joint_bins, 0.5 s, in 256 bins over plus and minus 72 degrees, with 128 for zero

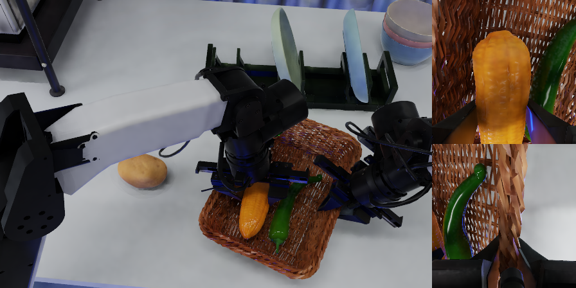R joints 11 80 54 -53 -27 33, 244 -170 77, 4 48 -87, -33 -82 -47, 9. L joints -53 117 103 -67 6 -45, 243 -55 94, -1 -18 -98, -14 -97 18, 41. Camera -111 -32 711, 59 7 -80, 11 -99 -1

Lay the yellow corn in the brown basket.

128 128 128 128 128 128 0 128 128 128 128 128 128 0
